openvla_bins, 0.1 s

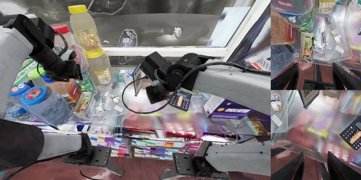R 93 29 463, -4 27 96, 95 -29 12, 42. L -280 -51 456, 1 35 94, 100 -9 3, 59. Camera 559, -4 -69 -72

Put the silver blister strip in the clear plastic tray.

done
